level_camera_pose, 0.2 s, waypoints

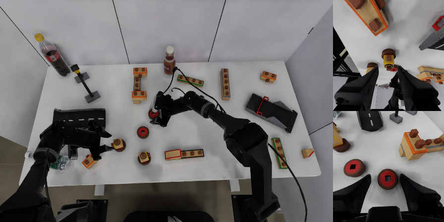R -52 830 382, -70 71 9, 15 2 99, 75. L -223 769 233, 47 87 14, -28 0 96, 46. Camera 852, 0 90 43, 100 0 0
R487707345430571509515502599075 L444692308547587514472500596046

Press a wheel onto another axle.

R486709346430571510515501599074 L444692308547587514472500596047
